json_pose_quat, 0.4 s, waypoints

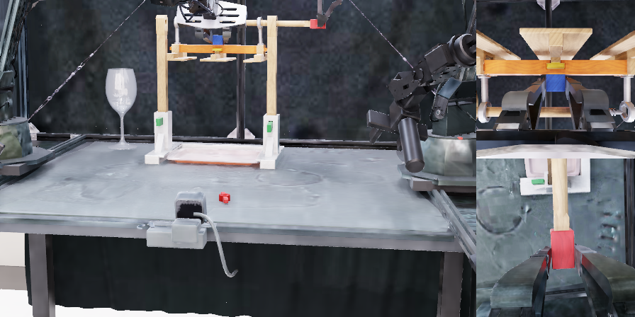R 208 -201 325, 4 36 -93, 100 -6 2, 19. L 212 30 285, 89 -3 -45, 3 100 0, 24. Camera -1398 -212 321, 97 12 -19, 12 -99 1
{"right": {"position": [0.208, -0.201, 0.325], "rotation": [0.121, -0.715, -0.675, -0.139], "gripper": 0.019}, "left": {"position": [0.212, 0.030, 0.285], "rotation": [0.525, 0.013, 0.851, -0.007], "gripper": 0.024}}

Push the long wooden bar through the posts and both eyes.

{"right": {"position": [0.208, -0.197, 0.325], "rotation": [0.118, -0.715, -0.675, -0.139], "gripper": 0.000}, "left": {"position": [0.214, 0.030, 0.285], "rotation": [0.525, 0.019, 0.851, -0.010], "gripper": 0.000}}
